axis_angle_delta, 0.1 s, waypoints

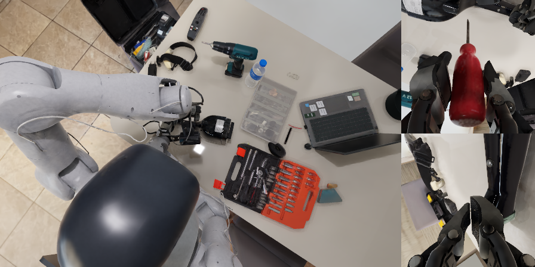R 344 190 48, 80 25 -54, -52 -15 -84, 0. L 359 97 243, 19 -8 -98, -59 79 -17, 32. Camera 199 -61 1086, 14 10 -99, 56 -83 0

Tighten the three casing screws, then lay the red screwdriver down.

right position: -0.3 -0.2 -1.0; rotation: -0.64 0.57 0.52 1.4
left position: 0.2 -0.1 0.2; rotation: -0.19 0.07 0.98 46.8; gripper: 0.0
